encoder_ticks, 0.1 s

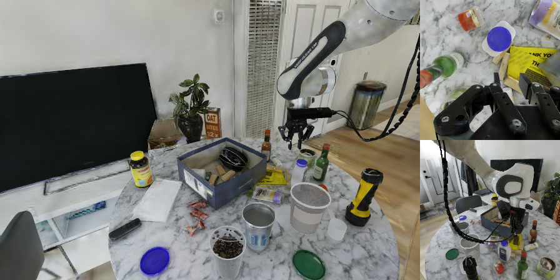R joints -3 27 -19 -111 12 132 15, 556 -212 173, -10 4 -99, 69 72 -4, 35. Camera 229 528 591, 68 -58 -45, -66 -75 -5
2010,2359,1836,787,2190,3545,2215,35

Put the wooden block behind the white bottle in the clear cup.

1966,2451,1853,895,2250,3493,2210,35
